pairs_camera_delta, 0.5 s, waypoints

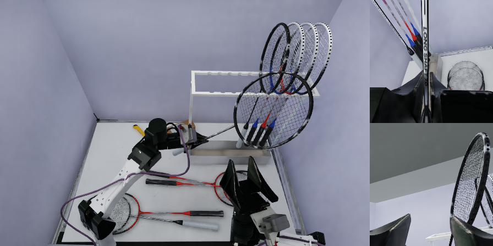R 149 105 559, 2 -93 -38, 94 -10 32, 56. L 79 60 811, 99 -11 7, 13 95 -29, 7. Camera 1129, 2 -62 -78

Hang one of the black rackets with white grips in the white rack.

R: position x=-1 y=+0 z=-17 rotation rx=+1.9 ry=-0.7 rz=+0.3 grip=-1 | L: position x=-8 y=-23 z=-61 rotation rx=+8.0 ry=+8.2 rz=-3.7 grip=-7
